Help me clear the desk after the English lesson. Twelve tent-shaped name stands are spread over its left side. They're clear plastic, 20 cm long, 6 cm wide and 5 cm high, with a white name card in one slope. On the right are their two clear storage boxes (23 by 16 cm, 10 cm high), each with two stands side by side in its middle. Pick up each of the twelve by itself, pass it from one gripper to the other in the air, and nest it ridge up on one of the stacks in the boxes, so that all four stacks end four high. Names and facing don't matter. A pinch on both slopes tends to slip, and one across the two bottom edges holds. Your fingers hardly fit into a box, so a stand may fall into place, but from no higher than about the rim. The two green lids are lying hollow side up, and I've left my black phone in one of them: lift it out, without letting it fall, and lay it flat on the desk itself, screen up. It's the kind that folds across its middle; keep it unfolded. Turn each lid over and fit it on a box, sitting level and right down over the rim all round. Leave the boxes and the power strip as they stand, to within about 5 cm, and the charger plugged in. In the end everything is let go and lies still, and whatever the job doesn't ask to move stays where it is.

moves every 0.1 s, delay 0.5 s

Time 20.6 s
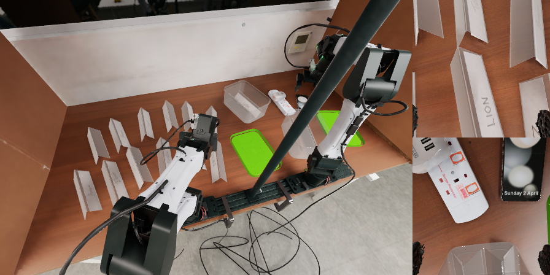C553 R619630418505597523598500479089 L491639354487571569599514504090

R486478479509503497500 L516497509493499494500
R486478479509504497500 L516497509493499494500
R485481475508504497500 L518498509491499494500
R480478471509504497500 L520500510489499494500
R488480477508504497500 L517499509492499494500
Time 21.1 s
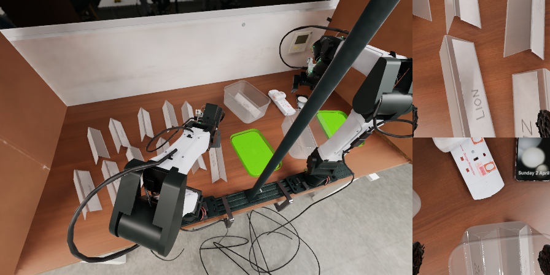C553 R608624407507595531598500479089 L494642356487582556599513504090

R489482476508505497500 L517499509492498494500
R487484474507505497500 L518500509490498494500
R482481469508505497500 L520502511489498493500
R490482478508506497500 L518500509492499494500
R492482478508507497500 L518500508492499494500
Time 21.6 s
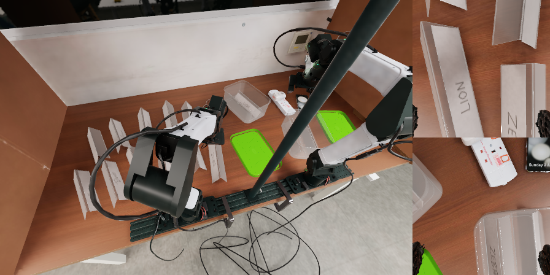C553 R598616397508591541598501480089 L498645357489591541599510504090

R490483475508507497500 L518501508490499494500
R486480473510506497500 L520503510489498494500
R492480481510508498500 L518502508491498495500
R496480486510509499500 L516501508493498495500
R496479489510508499500 L516500508494499495500
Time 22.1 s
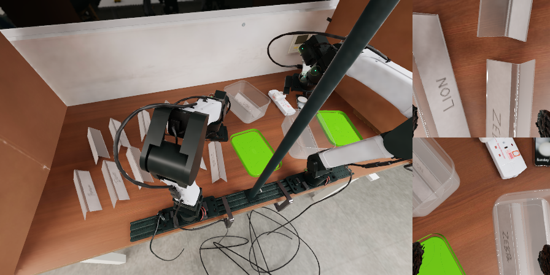C553 R589610387509587549598500480089 L502648359492596525600507504090

R495477491511507500500 L515501507494499495500
R496477494511507501500 L513500506495499496500
R499479496510506501500 L512499505496499496500
R499480498509506501500 L511498506497499497500
R500482499508505501500 L510499505497499497500
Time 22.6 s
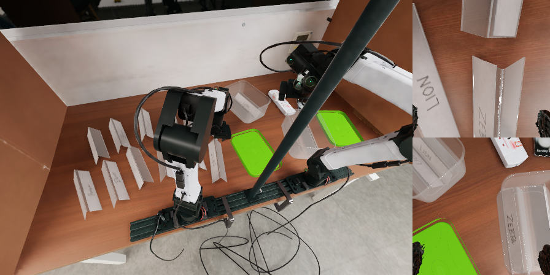C553 R581608377514584552598497480089 L506650361494599510600505505090

R499483500507504501500 L509499505497499498500
R499484499506504500500 L509499505497499498500
R499484499506503500500 L509499506498499497500
R500486501506503501500 L509498505
R502487503506503501500 L508497504
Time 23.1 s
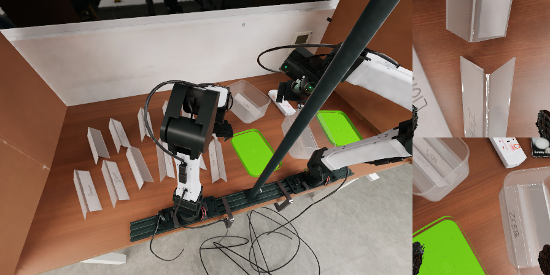C553 R577604372515581557597497477089 L509652362497600503600503505090

R503487504505503500500 L506497504
R503488504505502500500 L506497504
R503488504505501500500 L506497504
R503489503504501500500 L506497504
R503490503503501500500 L505498503
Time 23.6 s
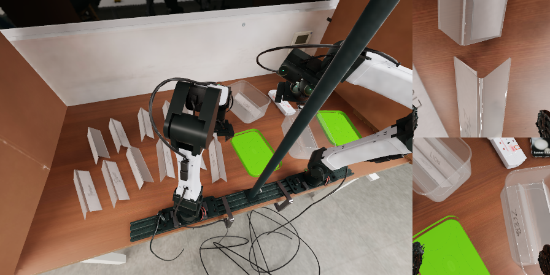C553 R576603370516580558597498476089 L510653362498600499600502506090

R502493502 L503499501
R502497501
hold
hold
hold
